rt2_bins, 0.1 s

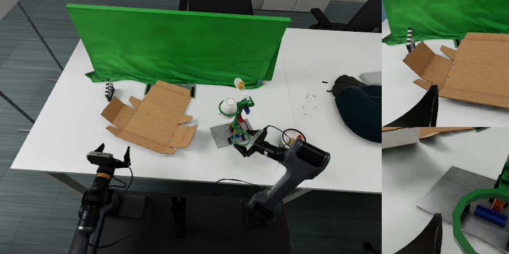R 321 -257 63, 57 70 -43, 77 -63 1, 99. L 185 299 155, 97 0 -23, -2 -100 -8, 100. Camera -167 -20 934, 52 2 -85, 7 -100 2

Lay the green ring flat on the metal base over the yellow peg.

0 128 128 128 128 128 128 3 128 128 128 128 128 128 0
